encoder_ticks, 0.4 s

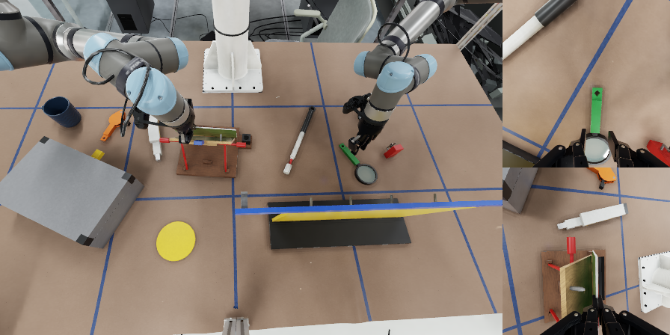R joints 43 -46 96 -118 137 145, 426 -129 187, -37 6 -93, -92 10 38, 4. L joints -42 -93 -106 -110 -107 92, 458 455 68, 18 10 -98, -48 88 0, 40. Camera 849 3 804, -41 7 -91, 6 100 5
2534,1525,3140,710,3605,3693,4,1567,988,846,794,836,3099,40

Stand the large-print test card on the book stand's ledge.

2542,1534,3145,688,3609,3681,16,1585,971,914,738,847,3091,40
